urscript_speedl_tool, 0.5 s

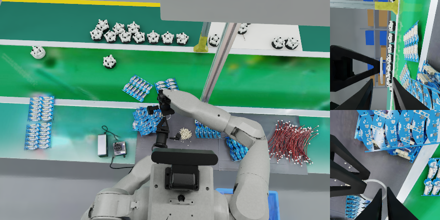R 5 1277 456, 2 100 -8, -26 9 96, 7. L -6 1286 418, 15 7 99, 1 100 -8, 28. Camera 1424, 0 94 35, 100 0 0

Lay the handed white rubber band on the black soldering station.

speedl(in_tool([0.000, 0.000, 0.000, 0.00, 0.00, 0.00]), a=5) # right
rq_move(249) # right
speedl(in_tool([-0.002, 0.001, 0.000, 0.00, 0.00, 0.00]), a=5) # left
rq_move(184) # left
